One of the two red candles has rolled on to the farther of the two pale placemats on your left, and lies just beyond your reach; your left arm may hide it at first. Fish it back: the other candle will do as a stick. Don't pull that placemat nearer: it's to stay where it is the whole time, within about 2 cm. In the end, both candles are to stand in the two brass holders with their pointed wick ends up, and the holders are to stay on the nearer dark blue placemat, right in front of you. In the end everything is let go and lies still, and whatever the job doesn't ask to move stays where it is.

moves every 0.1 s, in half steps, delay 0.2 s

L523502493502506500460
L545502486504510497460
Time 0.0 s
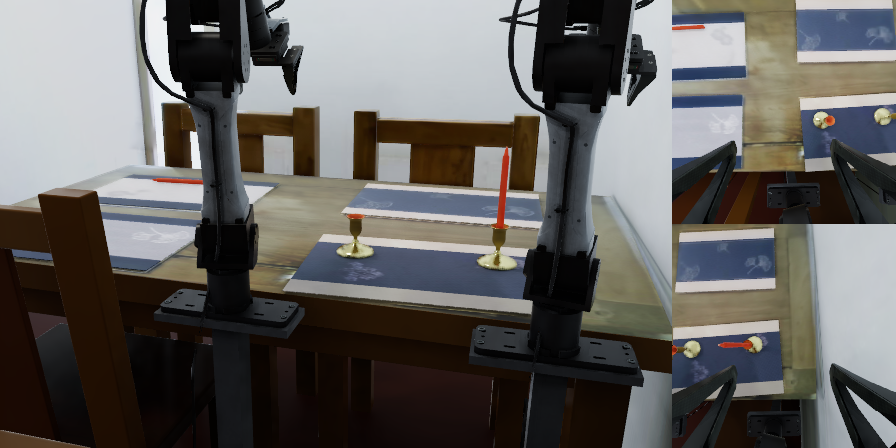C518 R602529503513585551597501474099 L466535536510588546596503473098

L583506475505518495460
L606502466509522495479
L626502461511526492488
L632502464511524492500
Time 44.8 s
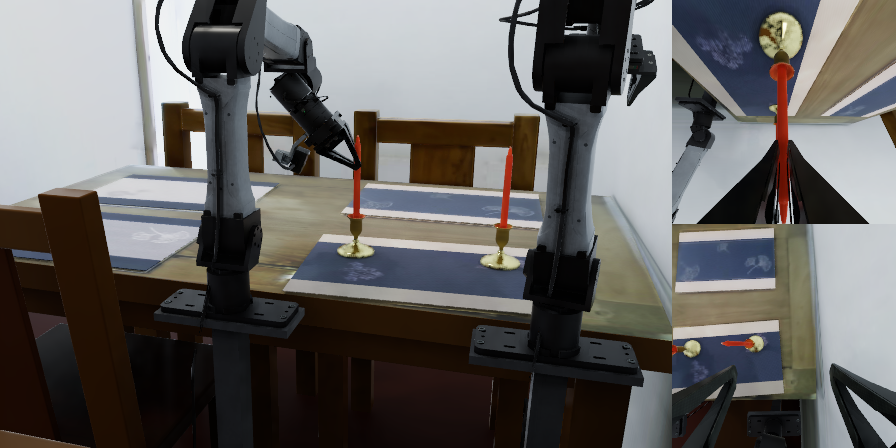C518 R602529503513585551597501474099 L514563528568573489517499599020

hold
hold
hold
L486484502
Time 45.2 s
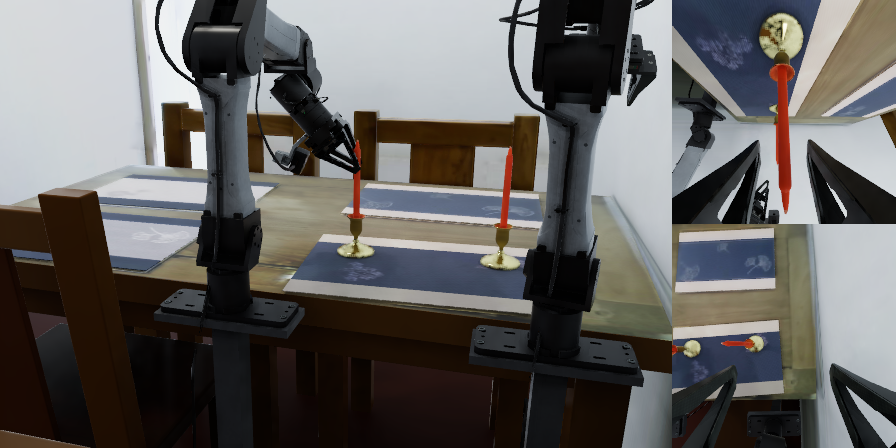C518 R602529503513585551597501474099 L513564528568573489517499599049

L474472501
L454446502
L438424504
L437424500
L446440489492504501500
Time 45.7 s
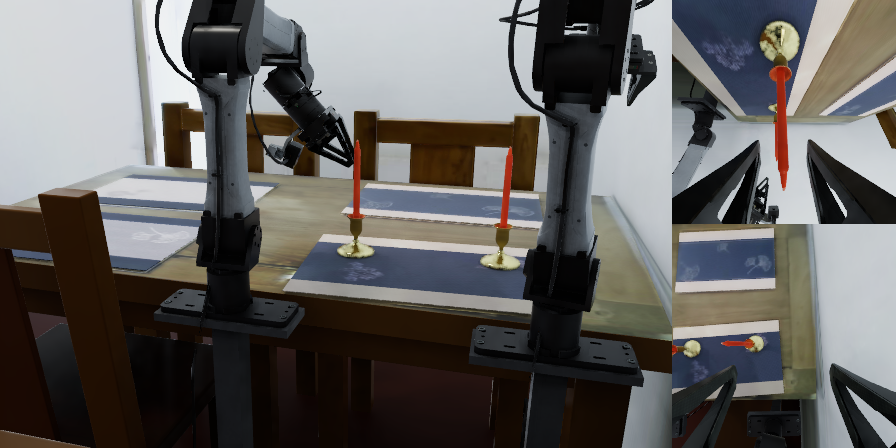C518 R602529503513585551597501474099 L508557530568573493515496599049

L463466483486506502500
L476478483486506500500
L488490485488506500500
L493496491490504499500
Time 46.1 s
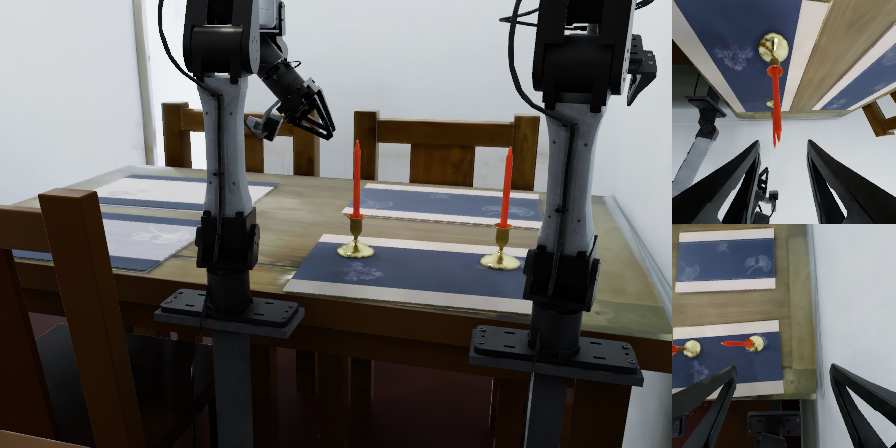C518 R602529503513585551597501474099 L500549531567574493515495599049

L497500494492502499500
L498500498492502499500
L498500500494500499500
L498500502494500499500
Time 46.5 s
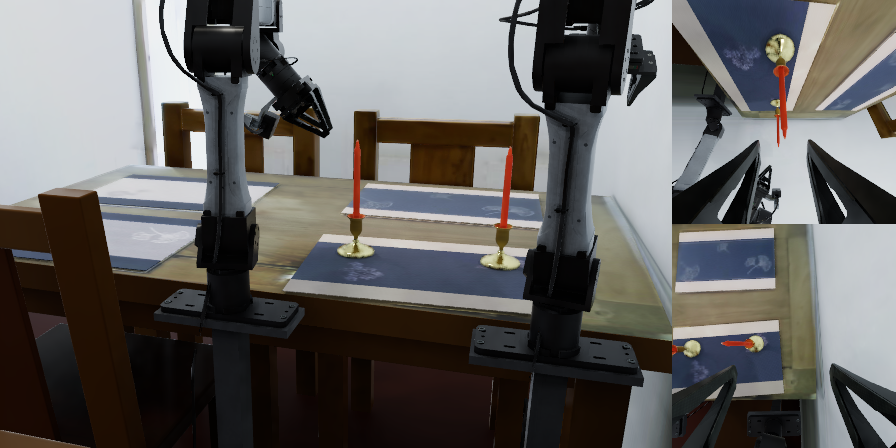C518 R602529503513585551597501474099 L500548529567574491517497599049

hold
hold
hold
L502498498
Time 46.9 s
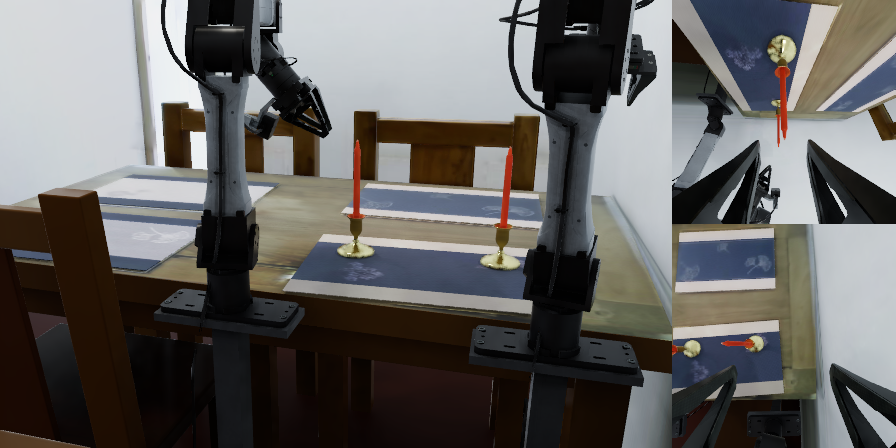C518 R602529503513585551597501474099 L499548530567574489517499599049

hold
hold
hold
hold
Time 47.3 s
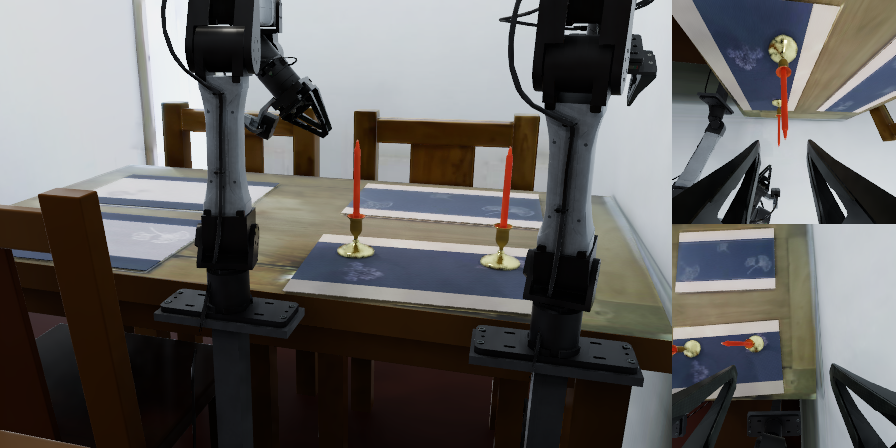C518 R602529503513585551597501474099 L499548529567573489517500599049

hold
hold
hold
hold
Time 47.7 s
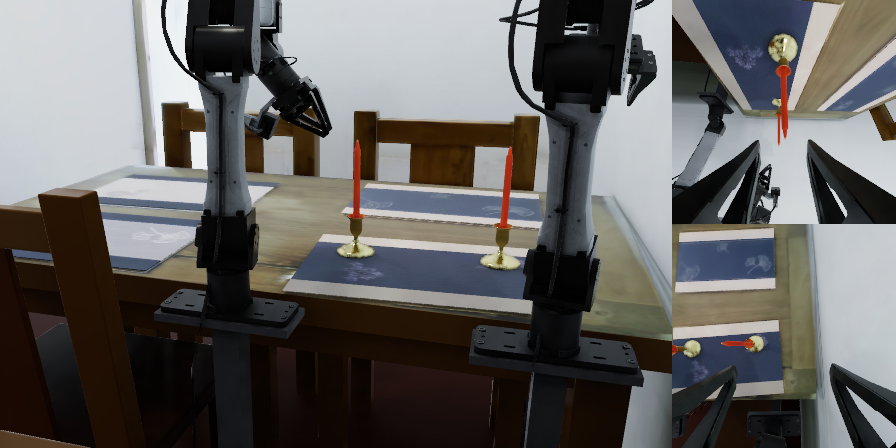C518 R602529503513585551597501474099 L499548529567573489517500599049

hold
hold
hold
hold
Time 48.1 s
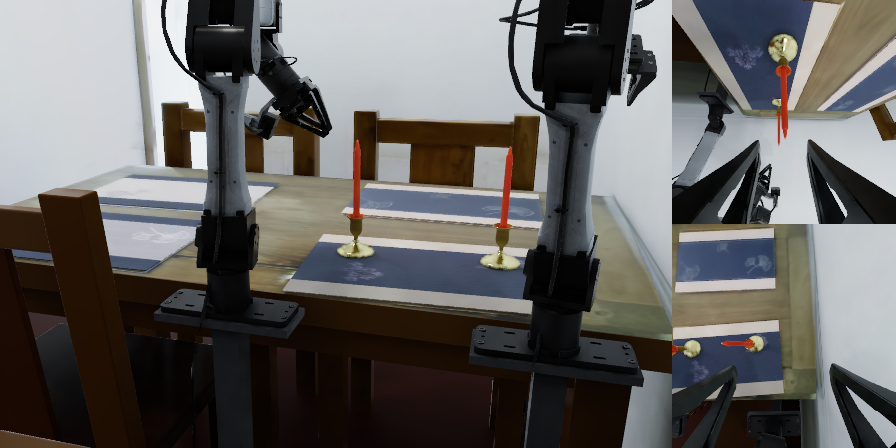C518 R602529503513585551597501474099 L499548529567573489517500599049

hold
hold
hold
hold
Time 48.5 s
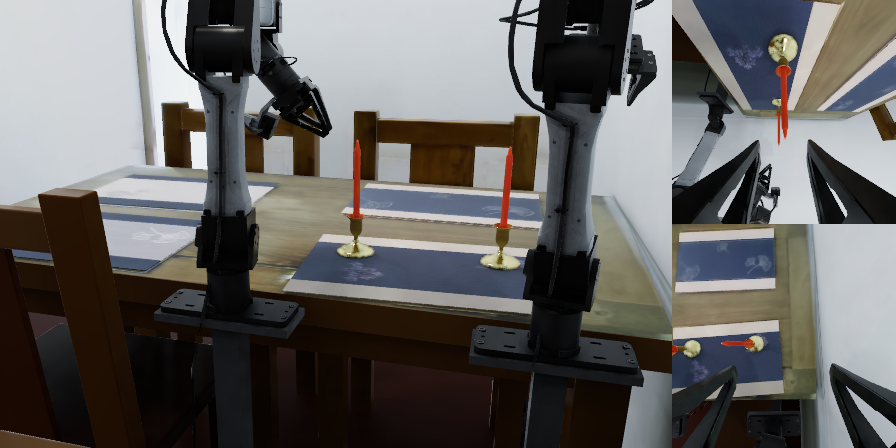C518 R602529503513585551597501474099 L499548529567573489517500599049

done
